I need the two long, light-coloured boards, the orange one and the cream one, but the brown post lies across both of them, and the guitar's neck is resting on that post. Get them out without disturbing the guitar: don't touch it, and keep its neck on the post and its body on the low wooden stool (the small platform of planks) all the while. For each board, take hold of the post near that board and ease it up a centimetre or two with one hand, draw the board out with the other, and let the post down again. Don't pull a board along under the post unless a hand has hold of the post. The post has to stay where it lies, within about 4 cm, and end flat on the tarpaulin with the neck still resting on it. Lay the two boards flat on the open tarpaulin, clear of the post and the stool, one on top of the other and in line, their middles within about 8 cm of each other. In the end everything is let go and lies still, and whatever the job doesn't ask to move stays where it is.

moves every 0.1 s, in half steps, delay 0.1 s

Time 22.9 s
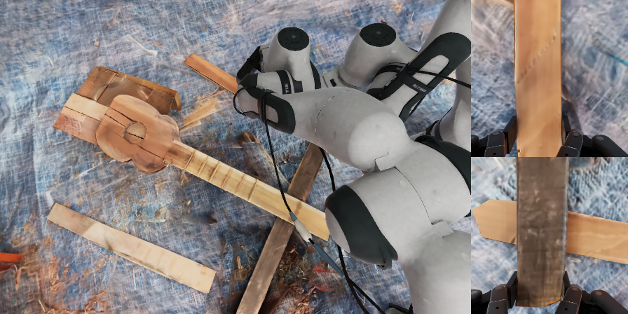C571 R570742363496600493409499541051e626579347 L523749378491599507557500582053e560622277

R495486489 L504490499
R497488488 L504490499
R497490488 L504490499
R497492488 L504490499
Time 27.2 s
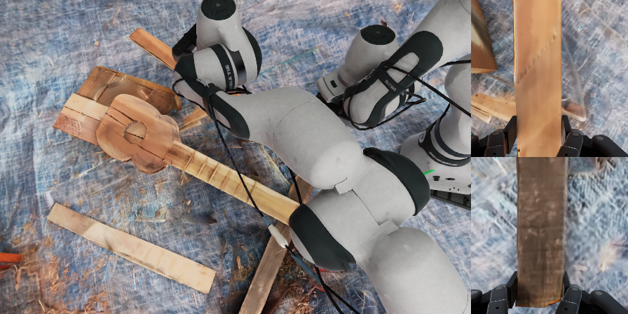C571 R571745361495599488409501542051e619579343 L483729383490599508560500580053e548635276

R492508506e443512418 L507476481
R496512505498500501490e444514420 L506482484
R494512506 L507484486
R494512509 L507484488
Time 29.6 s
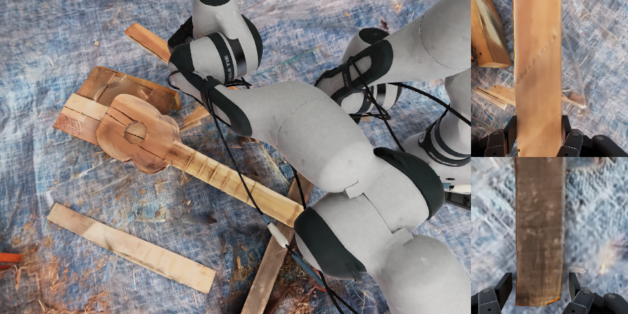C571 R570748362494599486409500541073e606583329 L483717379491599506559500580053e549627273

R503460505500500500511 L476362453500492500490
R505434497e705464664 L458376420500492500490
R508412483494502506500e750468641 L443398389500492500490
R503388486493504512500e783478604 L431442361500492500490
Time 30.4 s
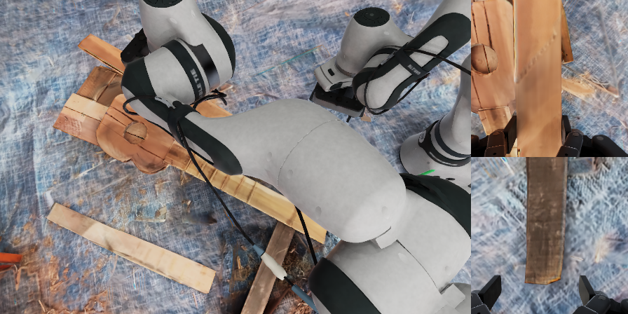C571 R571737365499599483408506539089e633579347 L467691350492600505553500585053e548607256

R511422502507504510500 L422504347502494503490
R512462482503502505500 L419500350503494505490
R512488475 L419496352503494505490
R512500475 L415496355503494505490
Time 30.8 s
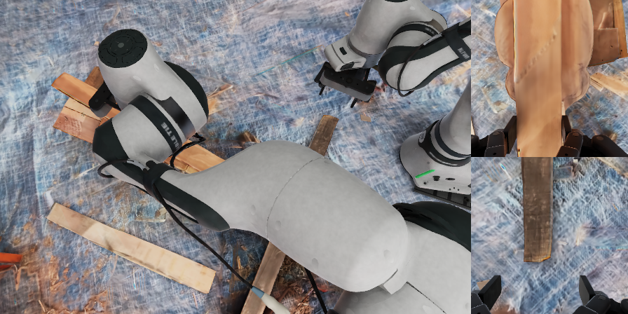C571 R570724369492599486409499542089e655580344 L455693326493600504550500587053e547600245

R513504479 L415496357504494507490
R514504481 L411506360504494507490
R514504481 L412516361504492507490
R511502483 L415542372502492506490
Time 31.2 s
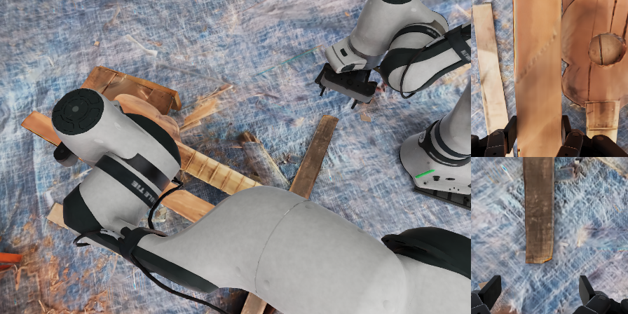C571 R571725368493599486409500542089e657580344 L443693302493600504547500588053e546597237

R506498487 L418564384502492506490
R502496492 L427594409502494506490
R499496496 L435620431503494505490
L443642454503496505490
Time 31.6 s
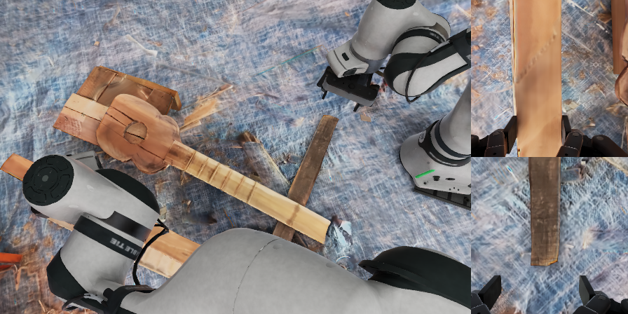C571 R572725366494599487409500542089e658581344 L434702282492600504543500590053e543598232

L448654469502496506490
L451652480502496506490
L453648483502496506490
L453620488502496506490
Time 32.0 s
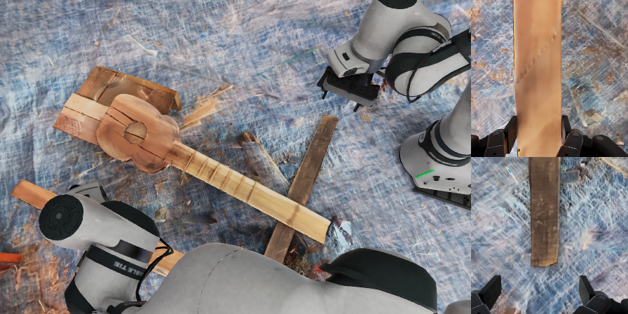C571 R572724366494599487409500542089e659581344 L431724275493600504540499591053e535605232

L456598491501496509490
L457570497501498509490
L458552502501500509490
Re501502512 L461542507500500507490
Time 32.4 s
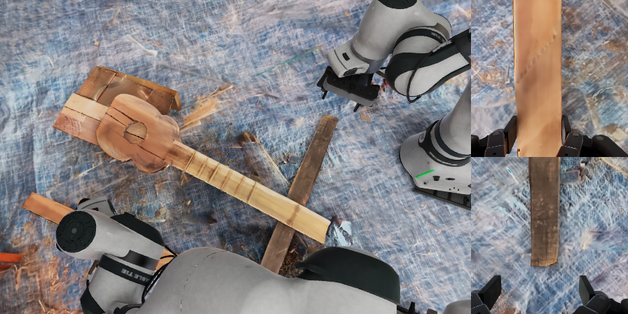C571 R572724366494599487409500542089e659581344 L430738272493600504539499592053e530611233

Re501502512 L460540508500500507490
L460534508500500507490
R496500498 L460530508500500507490
R494500499 L461522509500500507490
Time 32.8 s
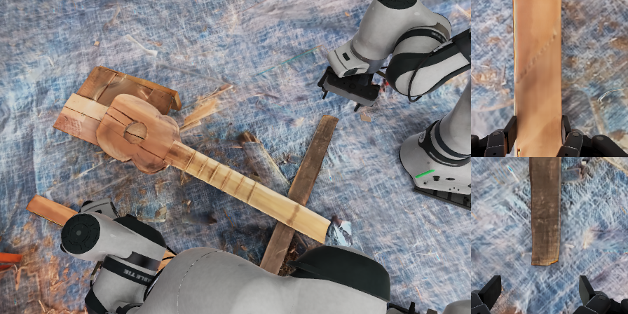C571 R573725366494599487409500542089e659581344 L430743272493600504538499592053e529614234

R496498501 L462516508500500507490
R497498502 L462512508501500509490
R496498505 L462510508500500507490
R498498504 L464510507500500507490
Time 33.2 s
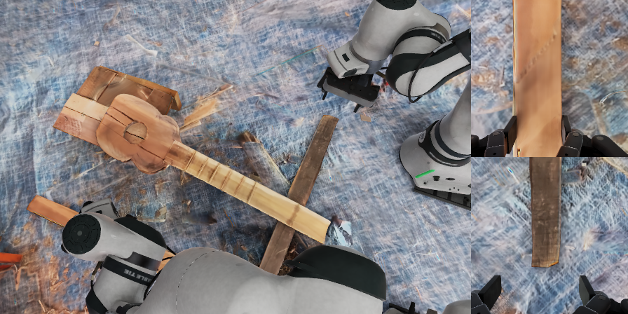C571 R572725365494599487409500542089e659581345 L429744272493600504538499592053e528615234

L464510507500500507490
L468510507500500507490
L478508507
L487504506
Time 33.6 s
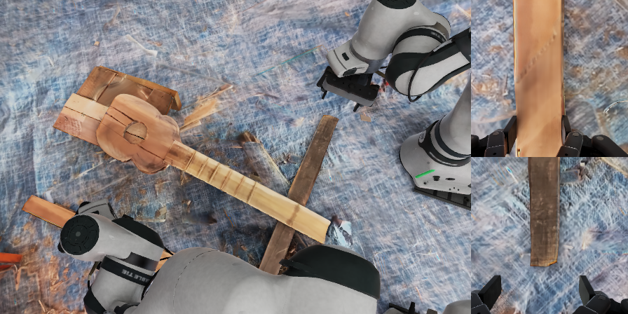C571 R572724366494599487409500542089e659581345 L426745272491599504538500592053e527617234

L494504506
L498504504
hold
hold
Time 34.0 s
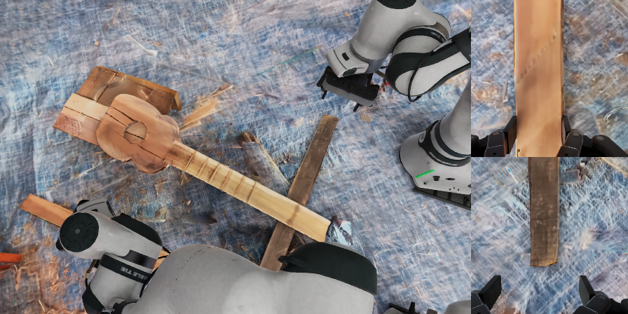C571 R572724366494599487409500542089e659581345 L424745273489599504538500592053e527618235

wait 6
L503502501
L503504501502500499536
L504504499502500499536
L504500499502500499536
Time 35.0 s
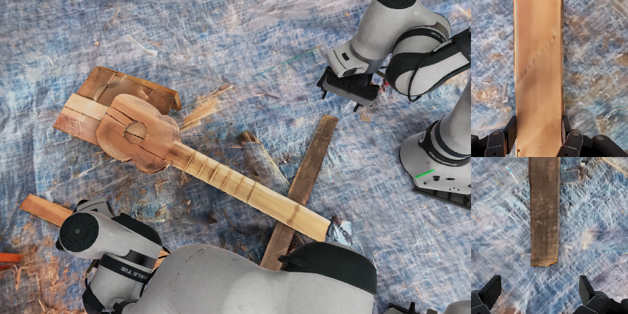C571 R572724366494599487409500542089e659581345 L424745273489599504538500592057e526618235

L503492498499502498527
L505464497499502498518
L507440496499502498509
L513406494
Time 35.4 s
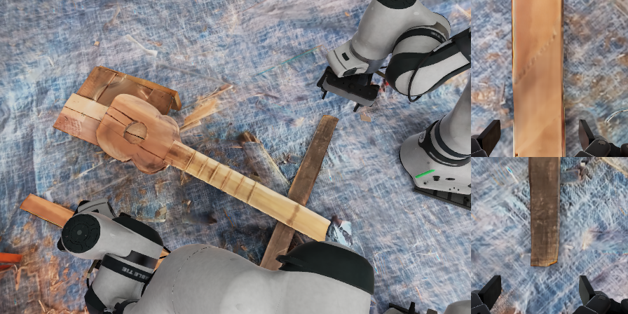C571 R572724366494599487409500542089e659581345 L424746273489599505538500592089e526618235

L521378491
L530364487
L539360483498500494500
L544384483497500492500
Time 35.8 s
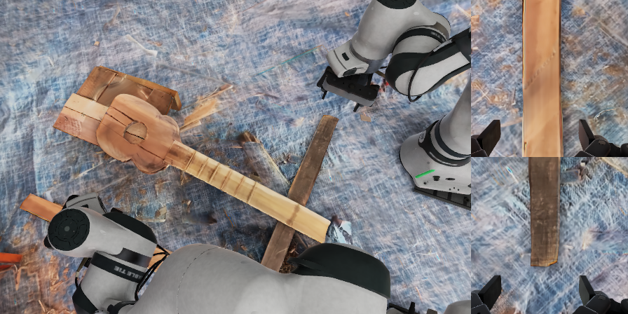C571 R572724366494599487409500542089e659581345 L422733274487599505538500592089e529613234

L545410482497500492500
L543442481497500492500
L539466483497500492500
L538480484497502492500
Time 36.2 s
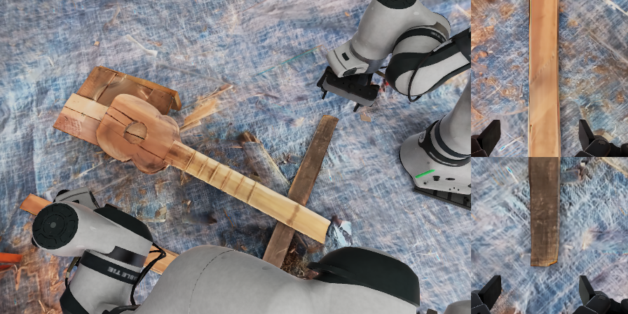C571 R572724366494599487409500542089e659581345 L423722273487599506538500592089e534607233

L533484485497502492500
L532482486498500494500
L530480487497500495500
L526478488
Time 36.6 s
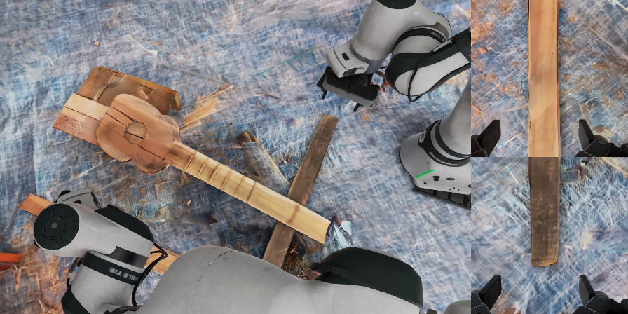C571 R572724366494599487409500542089e659581345 L425722273488599505538500592089e534606232

L519482489
L512490492
L504498495
L499504498
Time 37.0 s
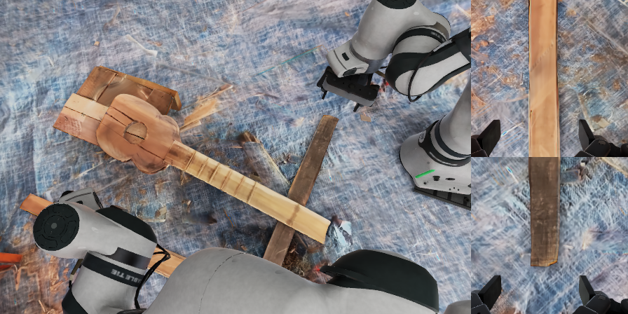C571 R572724366494599487409500542089e659581345 L428719272490599505538500592089e537603232

L494506499
L493504500
L493504500
L493504500
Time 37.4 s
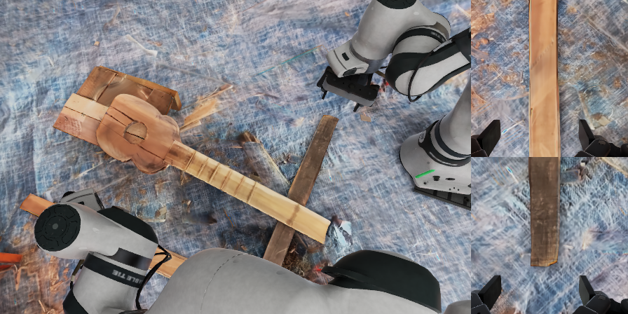C571 R572724366494599487409500542089e659581345 L428719271490599504539500592089e537603232

L492504503
L493504504
L493504504
L493504504
L492502503
L492502503
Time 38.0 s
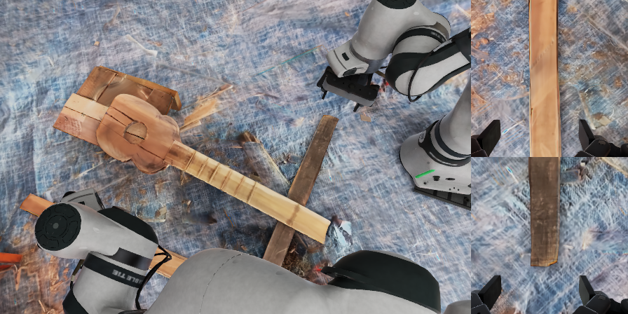C571 R572724366494599487409500542089e659581345 L428719271490599504539500592089e537603231

L492500503
L492500503
L494500502
L496500501
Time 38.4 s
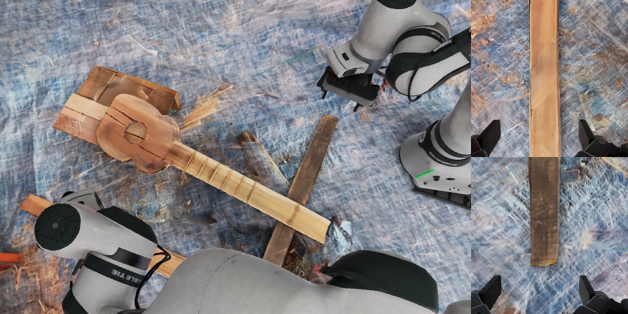C571 R572724366494599487409500542089e659581345 L428719271490599504538500592089e537603232

hold
hold
hold
hold
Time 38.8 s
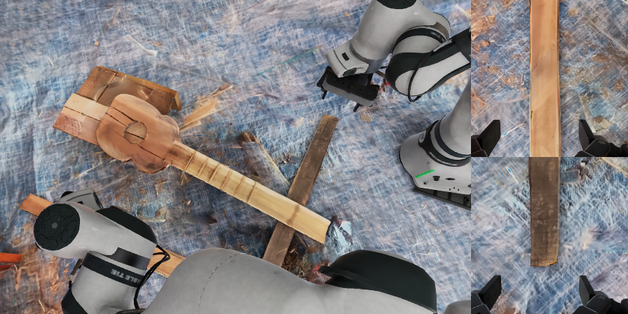C571 R572724366494599487409500542089e659581345 L427719272489599504538500592089e536604232

hold
hold
hold
hold
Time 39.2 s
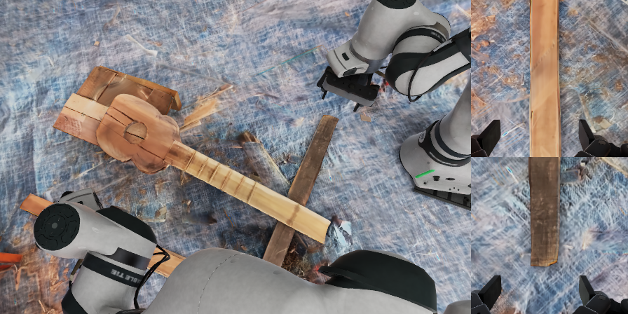C571 R572724366494599487409500542089e659581345 L427719272489599504538500592089e536604232

hold
hold
hold
hold
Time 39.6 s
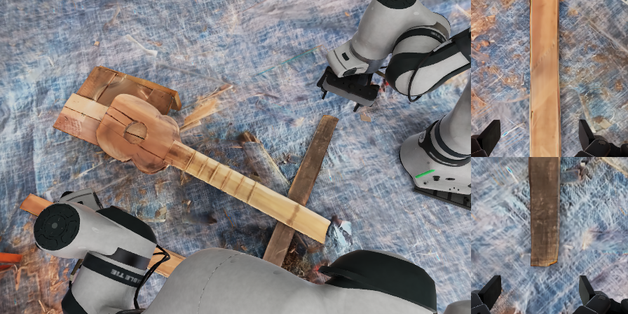C571 R572724366494599487409500542089e659581345 L427719272489599504538500592089e536604232

hold
hold
hold
hold
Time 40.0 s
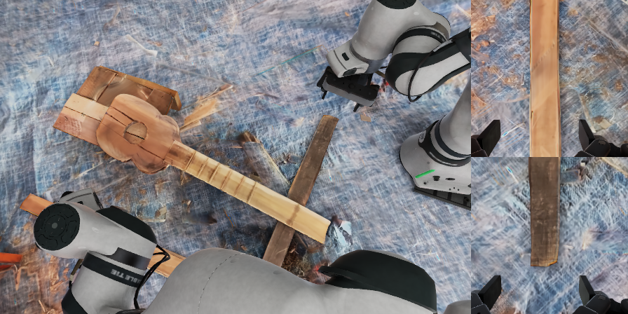C571 R572724366494599487409500542089e659581345 L427719272489599504538500592089e536604232

done
